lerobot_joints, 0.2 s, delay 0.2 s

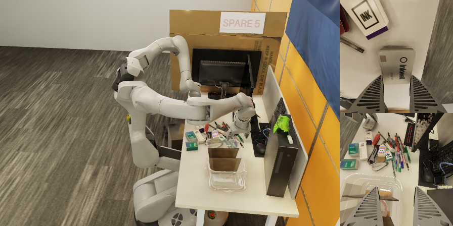R joints 44 -61 -137 -108 55 -29 46, 268 -175 185, 15 40 -90, 98 -15 9, 94. L joints -25 33 145 -128 -15 70 -47, 184 329 28, 21 49 -85, -92 40 0, 70. Base. Camera -363 -1379 1245, 17 81 -56, 98 -20 0
{"right_j1.pos": 43.9, "right_j2.pos": -61.3, "right_j3.pos": -137.1, "right_j4.pos": -108.4, "right_j5.pos": 55.1, "right_j6.pos": -28.9, "right_j7.pos": 45.8, "right_grip.pos": 78, "left_j1.pos": -24.5, "left_j2.pos": 33.5, "left_j3.pos": 144.7, "left_j4.pos": -128.3, "left_j5.pos": -14.6, "left_j6.pos": 70.4, "left_j7.pos": -46.9, "left_grip.pos": 58, "forward.pos": 0.0, "left.pos": 0.0, "turn_left.pos": 0.0}

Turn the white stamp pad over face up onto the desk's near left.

{"right_j1.pos": 43.9, "right_j2.pos": -61.3, "right_j3.pos": -137.1, "right_j4.pos": -108.4, "right_j5.pos": 55.1, "right_j6.pos": -28.9, "right_j7.pos": 45.8, "right_grip.pos": 79, "left_j1.pos": -23.0, "left_j2.pos": 33.2, "left_j3.pos": 144.5, "left_j4.pos": -127.5, "left_j5.pos": -14.5, "left_j6.pos": 70.7, "left_j7.pos": -46.2, "left_grip.pos": 49, "forward.pos": -0.1, "left.pos": 0.0, "turn_left.pos": 0.0}
